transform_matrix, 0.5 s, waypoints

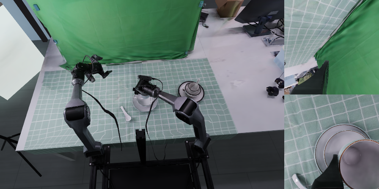R 343 -6 123, 35 -10 -93, -25 -97 1, 71. L 494 240 239, 65 -46 -61, 75 53 39, 98. Camera -194 25 1022, 51 -1 -86, -6 -100 -2
right matrix: 0.901 -0.252 0.354 0.343 -0.232 -0.968 -0.098 -0.006 0.367 0.006 -0.930 0.123; gripper: 0.071
left matrix: -0.145 0.750 0.645 0.494 0.714 0.531 -0.456 0.240 -0.685 0.395 -0.612 0.239; gripper: 0.098

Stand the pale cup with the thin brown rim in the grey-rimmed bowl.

right matrix: 0.897 -0.252 0.364 0.344 -0.238 -0.968 -0.082 -0.004 0.373 -0.013 -0.928 0.086; gripper: 0.050
left matrix: -0.144 0.749 0.646 0.494 0.715 0.531 -0.455 0.240 -0.684 0.396 -0.612 0.239; gripper: 0.099
